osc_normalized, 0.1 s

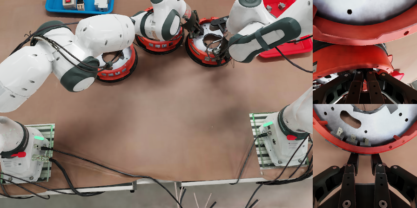R 309 -316 65, 0 1 -100, 27 -96 -1, 24. L 470 -240 50, 13 -55 -83, 96 -13 24, 0. Camera -249 8 1085, 34 -2 -94, -7 -100 0

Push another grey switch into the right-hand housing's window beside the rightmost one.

[0.000, 0.000, 0.000, 0.000, 0.000, 0.000, 0.11, 0.000, 0.000, 0.000, 0.000, 0.000, 0.000, 1.00]
